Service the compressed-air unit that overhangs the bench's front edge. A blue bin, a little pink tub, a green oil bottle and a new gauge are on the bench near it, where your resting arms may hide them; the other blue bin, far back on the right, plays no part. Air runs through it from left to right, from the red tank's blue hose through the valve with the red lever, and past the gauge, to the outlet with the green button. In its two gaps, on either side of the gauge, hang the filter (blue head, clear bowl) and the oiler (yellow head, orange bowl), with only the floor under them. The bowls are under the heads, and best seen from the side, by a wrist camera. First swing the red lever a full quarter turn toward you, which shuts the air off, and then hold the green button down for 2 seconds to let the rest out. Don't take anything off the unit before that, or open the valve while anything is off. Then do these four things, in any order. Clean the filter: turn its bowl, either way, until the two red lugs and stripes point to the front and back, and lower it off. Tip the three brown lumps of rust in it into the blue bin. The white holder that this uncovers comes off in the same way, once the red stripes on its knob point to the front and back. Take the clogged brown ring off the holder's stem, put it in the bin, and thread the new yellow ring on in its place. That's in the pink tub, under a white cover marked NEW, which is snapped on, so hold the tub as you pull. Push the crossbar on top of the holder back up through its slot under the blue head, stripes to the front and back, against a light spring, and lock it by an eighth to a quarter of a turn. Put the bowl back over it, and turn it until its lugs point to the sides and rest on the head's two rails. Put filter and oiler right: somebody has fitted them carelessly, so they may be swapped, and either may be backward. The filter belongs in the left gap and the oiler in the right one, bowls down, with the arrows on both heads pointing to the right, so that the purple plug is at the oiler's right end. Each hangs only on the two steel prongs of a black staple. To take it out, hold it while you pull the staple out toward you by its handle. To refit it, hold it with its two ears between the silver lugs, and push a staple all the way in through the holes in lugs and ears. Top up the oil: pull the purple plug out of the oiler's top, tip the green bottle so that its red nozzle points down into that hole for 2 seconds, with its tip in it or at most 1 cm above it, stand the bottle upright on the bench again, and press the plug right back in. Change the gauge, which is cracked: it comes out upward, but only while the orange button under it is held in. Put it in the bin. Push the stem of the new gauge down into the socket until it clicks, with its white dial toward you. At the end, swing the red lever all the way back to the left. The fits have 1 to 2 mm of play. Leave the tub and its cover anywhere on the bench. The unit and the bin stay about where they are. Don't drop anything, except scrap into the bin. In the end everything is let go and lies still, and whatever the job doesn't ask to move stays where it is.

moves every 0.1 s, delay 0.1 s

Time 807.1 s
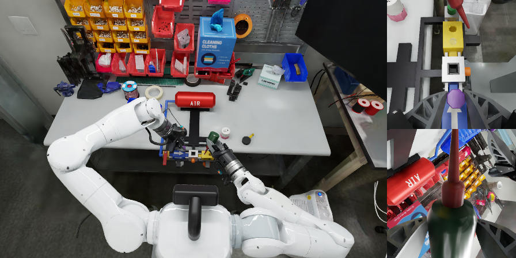C555 R520724393444492582444430455044e619713282 L491739386547589498496500400019e404658332

R502497501473496539490
R501498501473496539490
R501498501473496539490e487522483
R502498500473496539490e485524481
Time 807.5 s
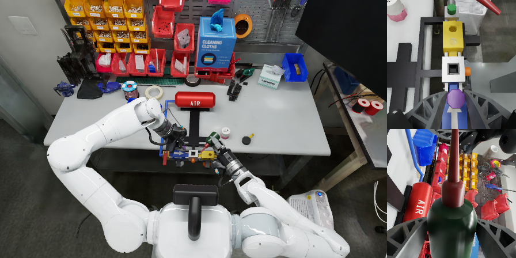C555 R520724393444492582500401490044e616719277 L491739386547589498496500400019e404658332

R503498501473497539490
R502499501473497539490
R501499500472496539490
R501499500472496539490
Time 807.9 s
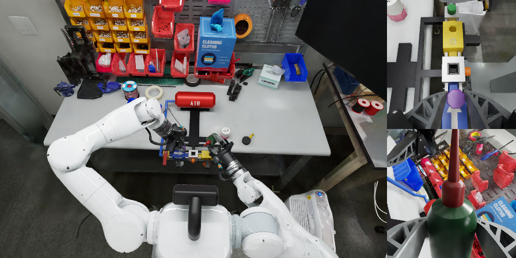C555 R520724393444491582557423530044e610728271 L491739386547589498496500400019e404658332

R501498500473496539490
R501498500473496539490
R501498500473496539490
R501499500485498521490
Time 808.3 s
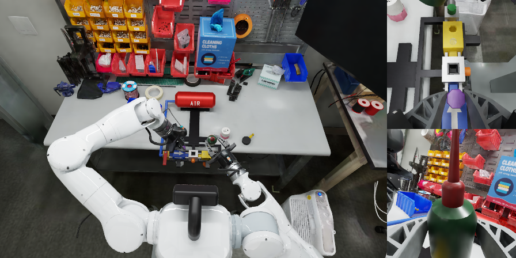C555 R520723393444491583583486554044e604733266 L491739386547589498496500400019e404658332

R501499500498499504490
hold
hold
hold
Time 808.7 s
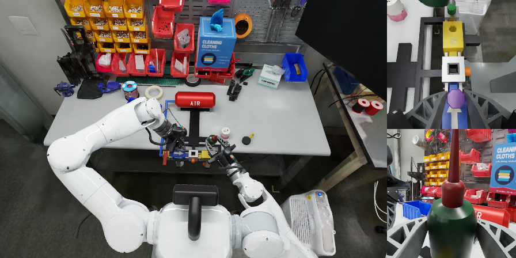C555 R520724393444491582583500556044e602735265 L491739386547589498496500400019e404658332

hold
R512502506499501500490
R525506512497502499490
R532509516497503498490 L515500500
R532510515497504497490 L529501500
